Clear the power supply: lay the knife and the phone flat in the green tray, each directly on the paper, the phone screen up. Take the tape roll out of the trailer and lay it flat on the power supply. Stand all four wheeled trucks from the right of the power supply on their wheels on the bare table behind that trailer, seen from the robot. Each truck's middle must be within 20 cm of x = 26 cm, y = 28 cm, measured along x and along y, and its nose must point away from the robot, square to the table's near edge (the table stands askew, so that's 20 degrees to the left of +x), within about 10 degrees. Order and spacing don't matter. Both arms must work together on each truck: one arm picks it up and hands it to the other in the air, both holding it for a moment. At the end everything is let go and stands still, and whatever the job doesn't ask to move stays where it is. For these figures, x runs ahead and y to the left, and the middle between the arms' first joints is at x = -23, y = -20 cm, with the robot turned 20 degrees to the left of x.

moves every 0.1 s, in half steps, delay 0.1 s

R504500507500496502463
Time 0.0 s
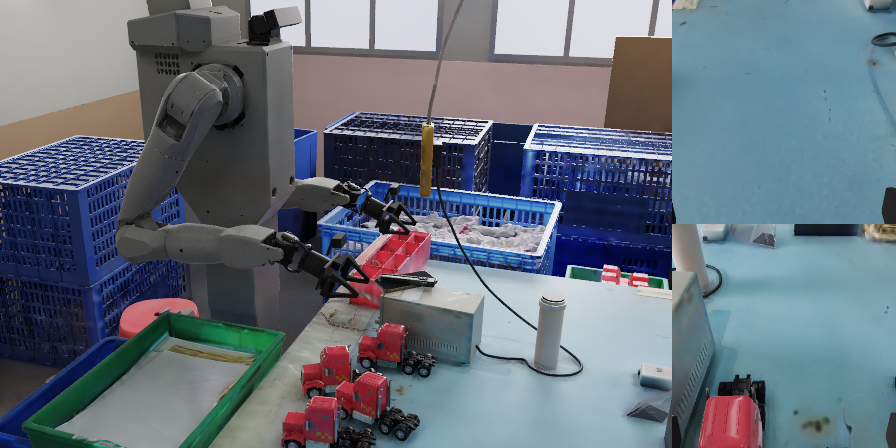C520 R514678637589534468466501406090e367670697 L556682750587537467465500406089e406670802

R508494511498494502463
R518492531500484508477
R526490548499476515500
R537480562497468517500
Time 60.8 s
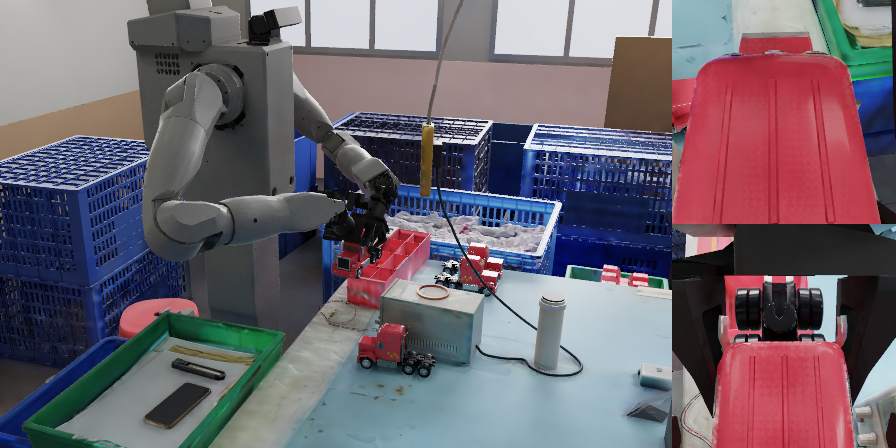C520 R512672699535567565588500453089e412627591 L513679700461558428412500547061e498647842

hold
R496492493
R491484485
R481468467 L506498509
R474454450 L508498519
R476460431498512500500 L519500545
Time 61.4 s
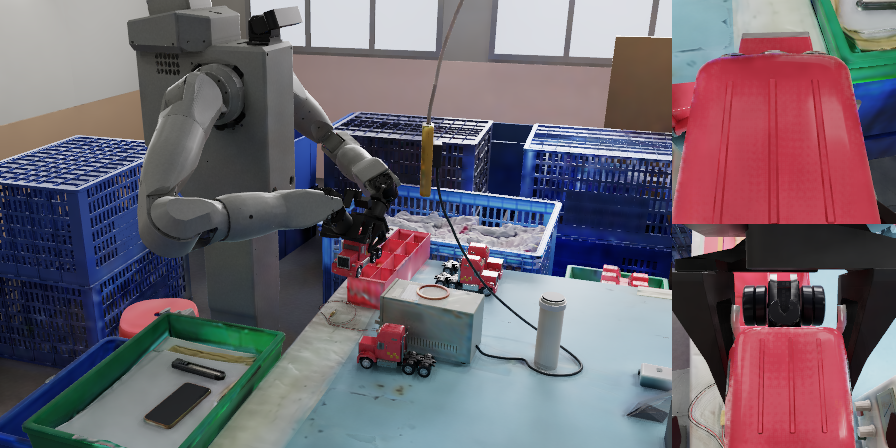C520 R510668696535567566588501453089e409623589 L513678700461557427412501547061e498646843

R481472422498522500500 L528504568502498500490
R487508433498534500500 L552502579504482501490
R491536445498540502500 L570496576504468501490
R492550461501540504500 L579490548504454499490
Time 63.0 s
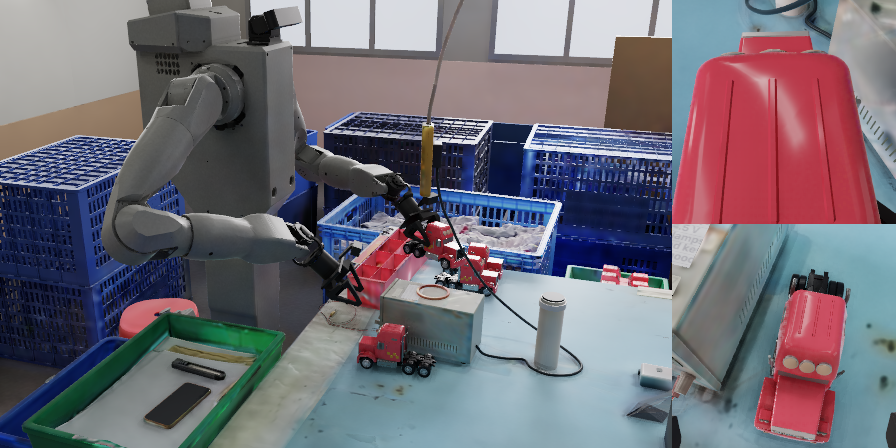C520 R515696650572567485480499402089e389633598 L575686725559558444431501428061e472662837

R535552481504520499500e505570554 L578560523498452500490e484546420
R519540492502510500500 L574576524498454500490e490540420
R509532504 L574584522500458500490
R506512499 L556596517502470500490
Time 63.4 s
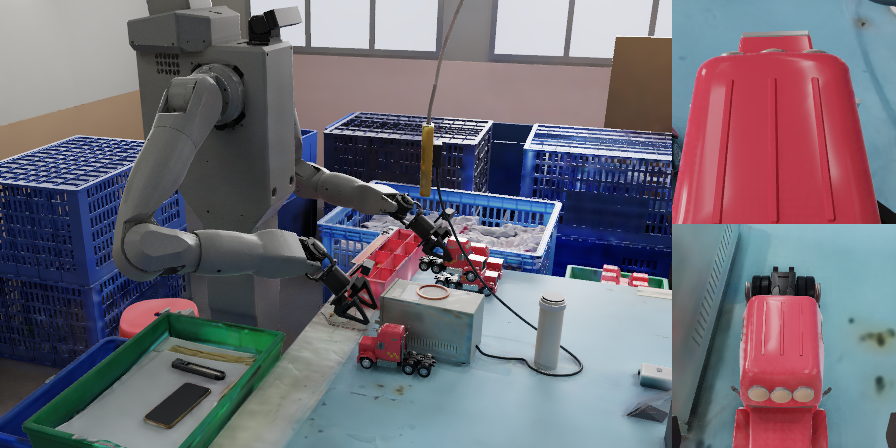C520 R521703647571567479471501404089e390643605 L588700731572558463455499410061e468670824

R504504499 L531606502500484500490
Re491514514 L511588496
Re489516516 L504568501
R495504505 L506534497
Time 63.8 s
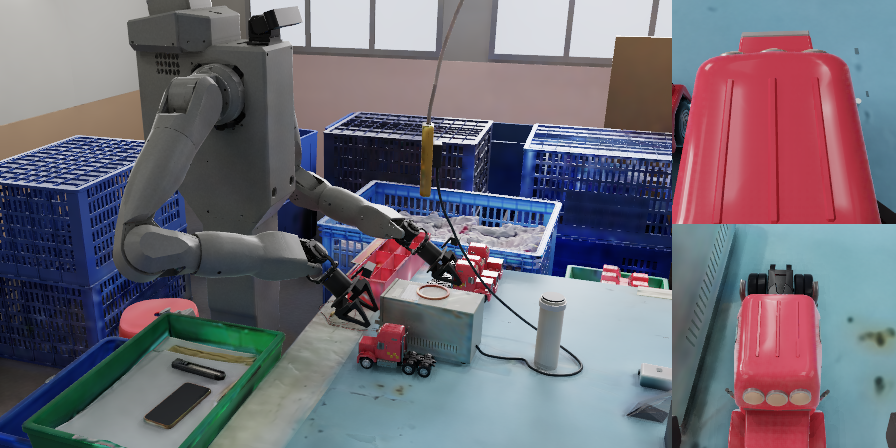C520 R522702645572566478470500405089e390644606 L593721733575560472466499406061e467673814

R492510510 L510514500
L508502498
R505494493e489514516 L506500497
R502498498e491514516 L504500497
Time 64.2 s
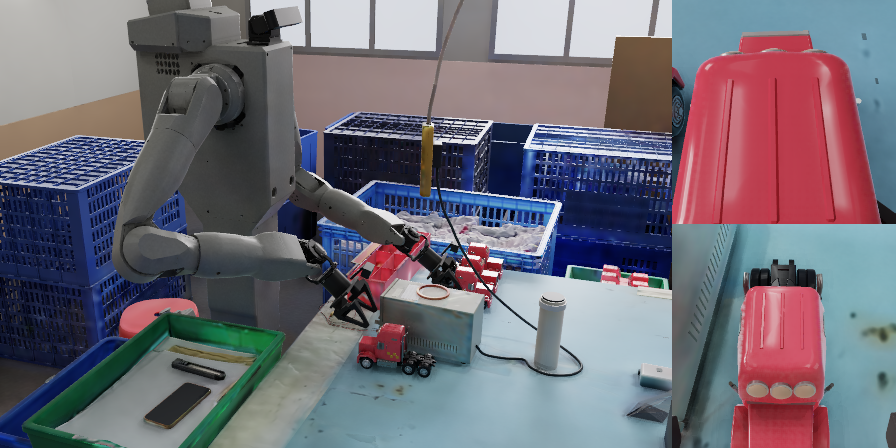C520 R521704647571567479471500404089e389645607 L594723733576559472467499406061e467673814

R493508507
R493508507
R503496495
R507492493
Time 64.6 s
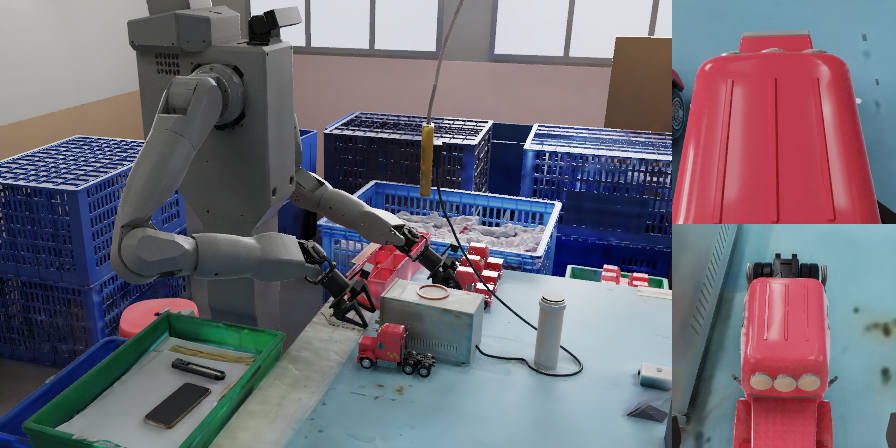C520 R520705647571567479471501404089e388647609 L594723733576558472466500406061e468673814

R502498498
hold
hold
R510512500500502500500 L500500500500500498529
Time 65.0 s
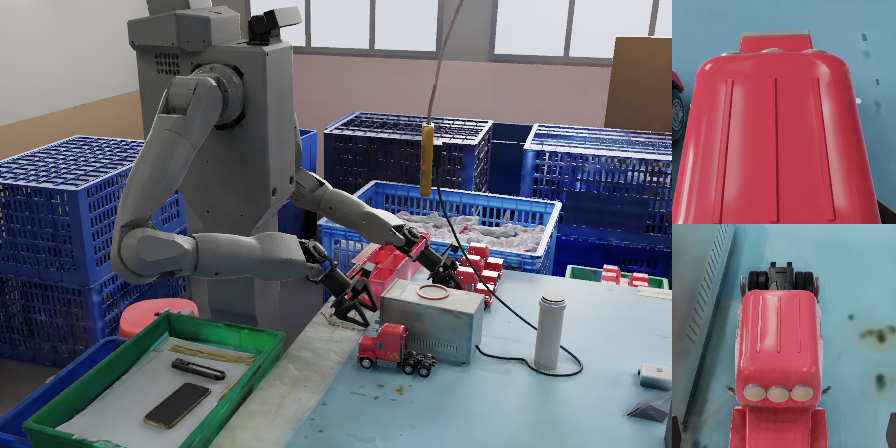C520 R521704647571567479471501404089e389647609 L594723733576558473466500406061e468673813

R520522496 L500500500500500498529
R541540492500504500500 L500500500500500500525
R558552486500506500500e534552550 L496504501500500502506
R557548487e532550551 L485496505
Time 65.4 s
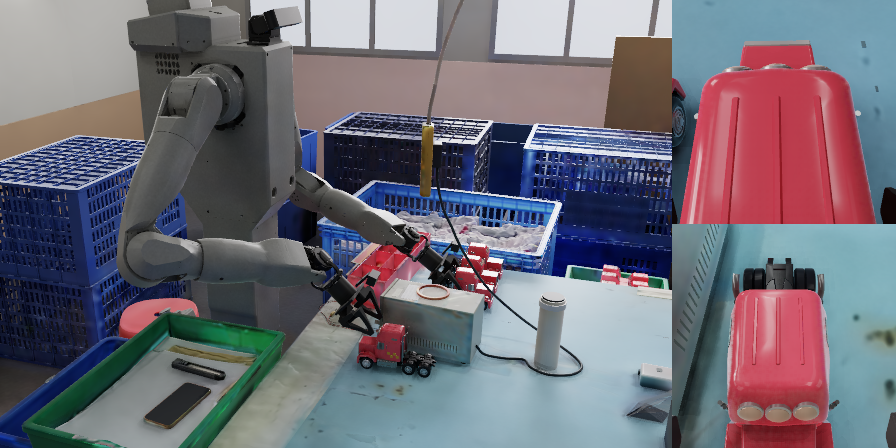C520 R525711645570568477469500405089e391651612 L595722733577557472466500406088e467673814

R546538493 L475488509
R524526499 L452468517
R518514490 L429464530
R513502491498500498460 L425466533
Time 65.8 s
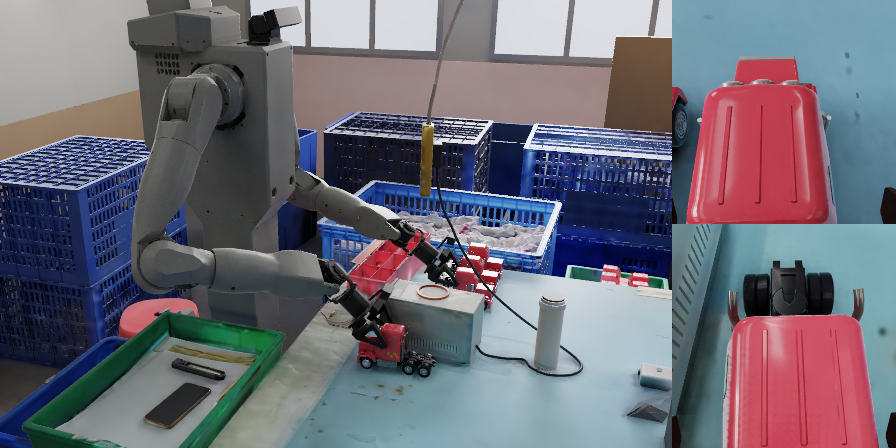C520 R533719645570568477468501405089e396658619 L588714734578556472466500406088e463673817

R507498495498500498460e497510515 L432470530
R504498497500500500460e493512518 L453480521
R498502502502500500460 L469490516
R499500504500500500460 L483500509
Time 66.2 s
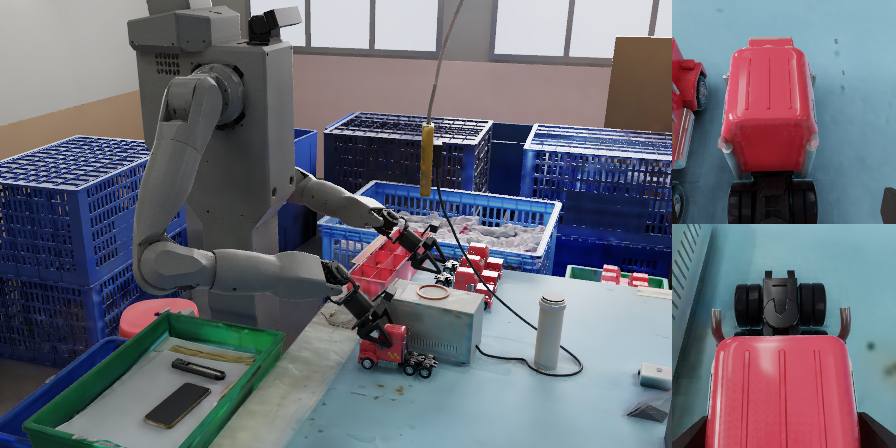C520 R534718643570568476467500406062e396659621 L578709737577557471466500406088e455672824

R500500502500500500460 L493502507
R500498502 L499502506
L499504506
L499504504
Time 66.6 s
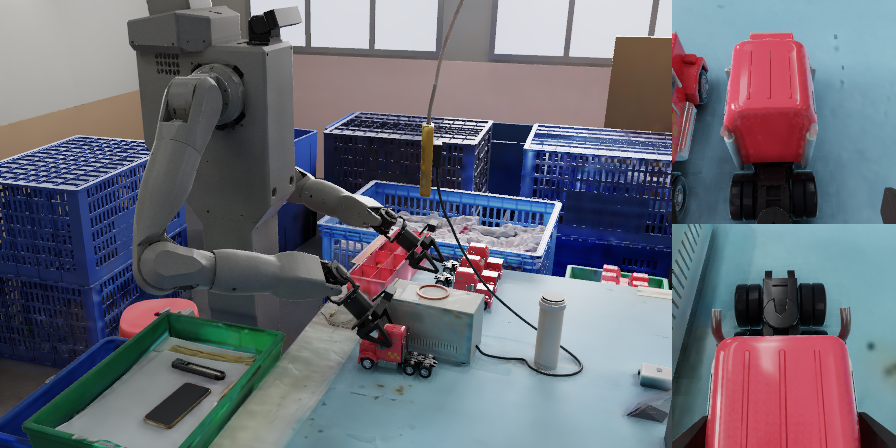C520 R534718643570567476467500405062e396659621 L578708738577557472466500406088e454671825

L501504504
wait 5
R500484500 L496496499500504500500
R500468500 L491492496500508500500
R501424496 L480484494500518500500
R504390487 L474474491500526500500
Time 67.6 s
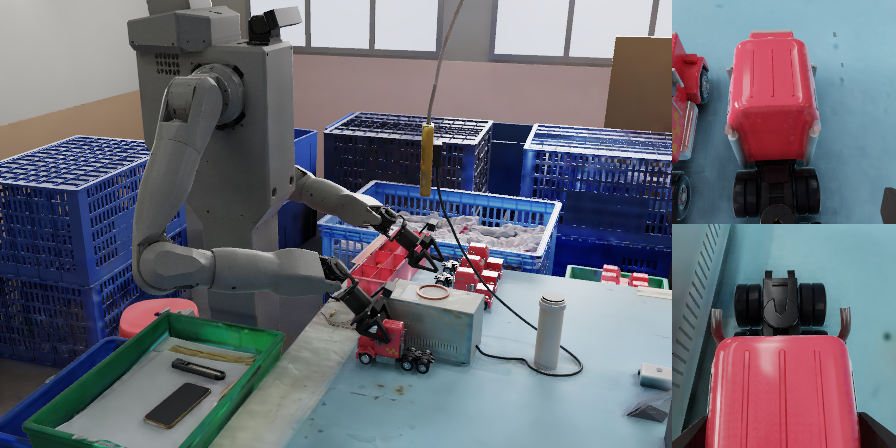C520 R533715647569570479469502405062e395659621 L577707738576557469462500407088e455670828

R508362480497502494490e486500503 L466466492502534500500
R507360486e489510516 L460462492502538500500
R498368500500500498490 L458460492502540500500
R492378524502494502490 L460460492502540500500
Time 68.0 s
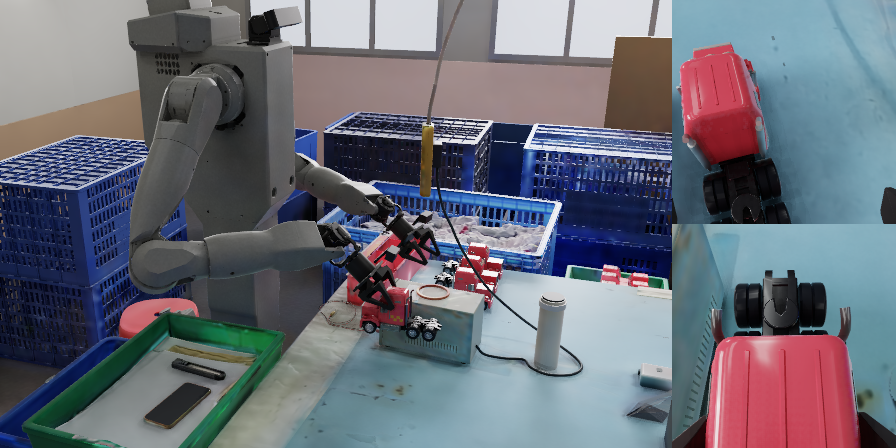C520 R534688641570567475467500406062e394658620 L570700735566557451441499419088e459663840

R489398539500474498490e499480474 L460460492504540497500
R485416550495456493490e491452443 L457458490502542498500
R473458560496448499490 L455454488502544498500
R470480553494450499490 L457448490502546498500
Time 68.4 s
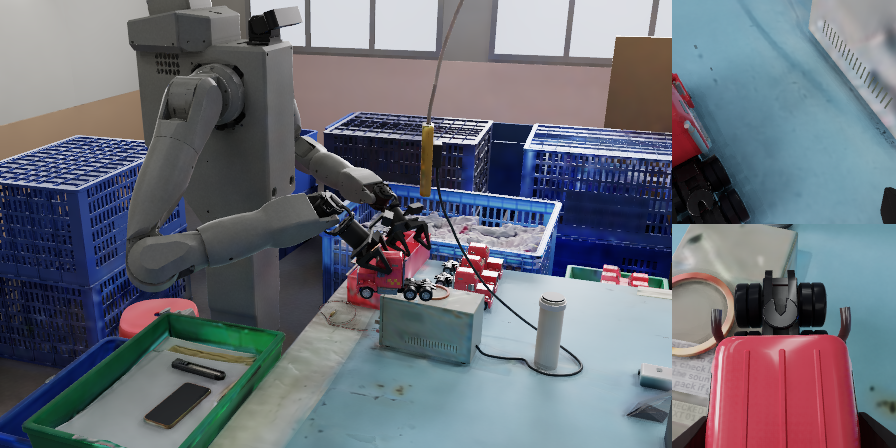C520 R531672655573568496491504400062e394653615 L559693732548558434420498440088e466652853

R476486545493454497490 L457440488501550496500
R480484545493456497490e514420426 L455438487501554496500e554440536
R482486544495458497490e521424433 L453438487501554496500e554446526
R486482543495454495490e524434444 L454440485501552496500
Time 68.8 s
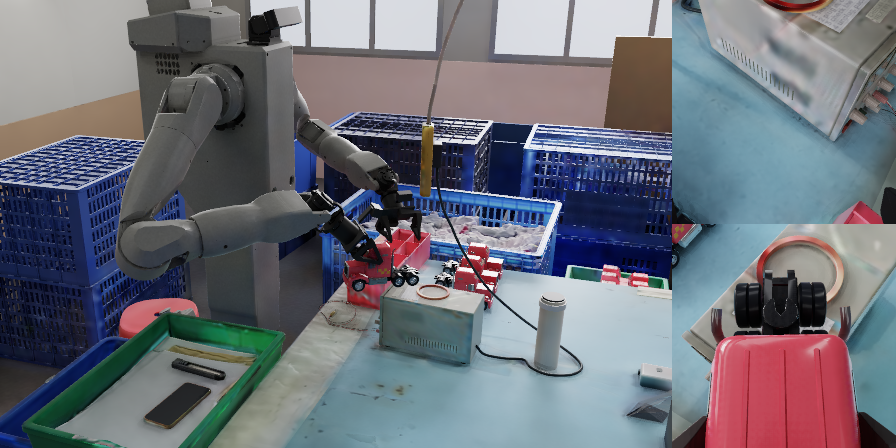C520 R523672672568569525530504405062e394640602 L547681729516557420402498479088e478639862

R488484541495456495490 L452442483501552496500
R491488538495460495490 L458440486499550494500
R487494549499458496490 L460440483499548494500
R489498547499458494490 L457446480499548496500
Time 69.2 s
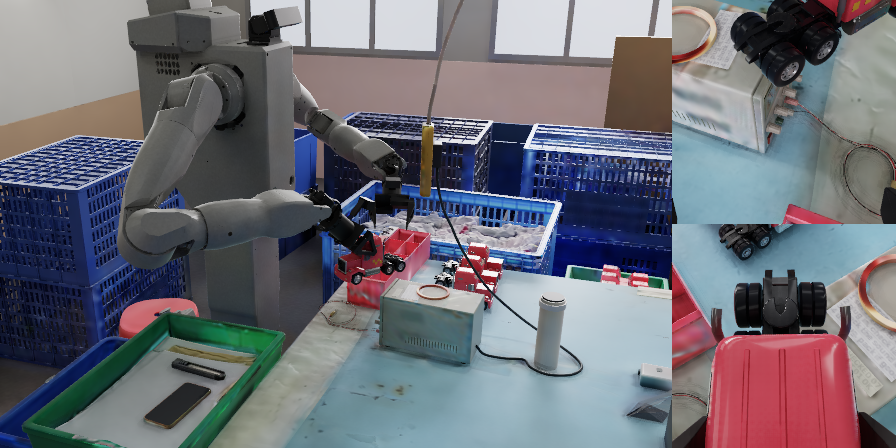C520 R518671684557568546560503420062e399632595 L535670726486557419401498516088e488633863

R489498547497458494490 L458454472499544496500
R493498546497458494490 L463462467497538494500
R498496541499462494490 L468480459497528496500
R501496538499468494490 L470494459498520498500
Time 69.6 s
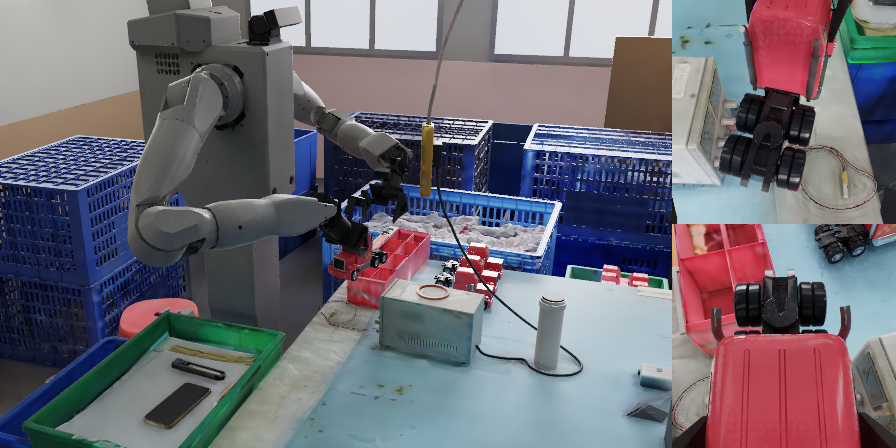C520 R512673694542568560580503440062e404631594 L527664722466557426409499541088e494633859

R505494524499480496490 L480502469498510498500
R507492515501488496490 L492504479
R509494502 L498504490
R507498496e509490494 L501502496
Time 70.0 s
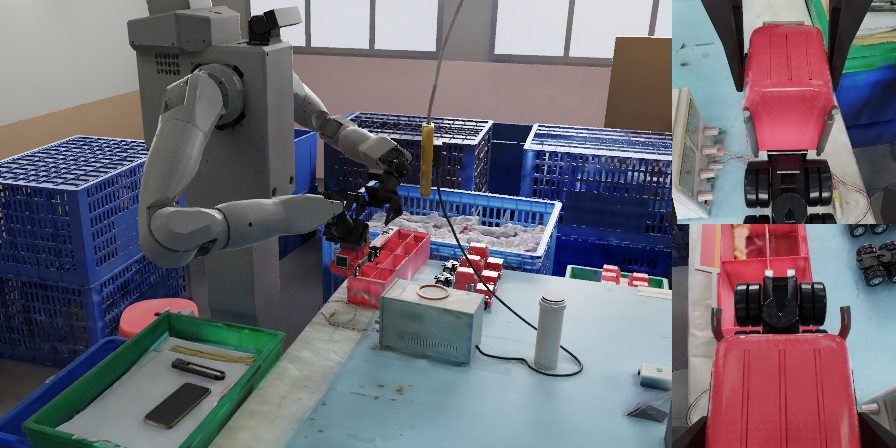C520 R511673699534567566588501453062e409632594 L522664717461556427412499547088e497637854

R509498494e509490494
R513492491
R513494491
R511496492
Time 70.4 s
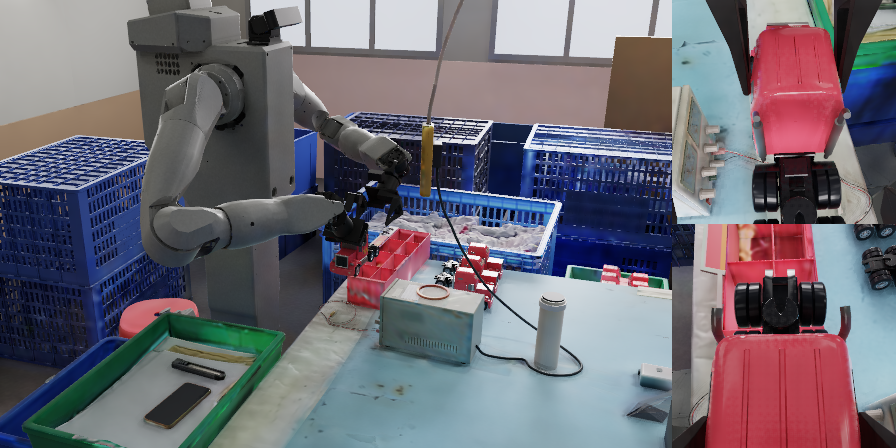C520 R511673700534567566589501454062e410631593 L522664716461557427412500547088e497637854

R507498495
R504498497
hold
hold
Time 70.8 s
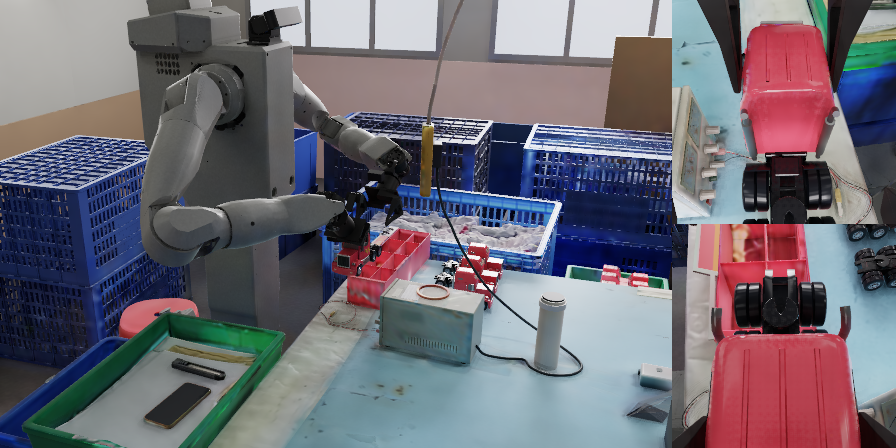C520 R512673699535567566588500453062e411631593 L522664716461557427412500547088e497637853

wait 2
L491510487
L483520475
L466538452
L457550435
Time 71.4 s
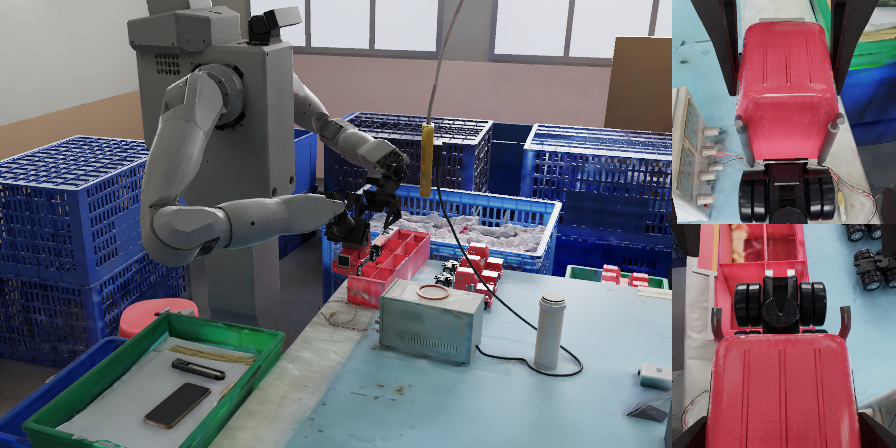C520 R512672699535567566588500453062e411631593 L520669712462558428412500547088e496641850

L459544437498498502500
L467532445
L483518467
L493514483
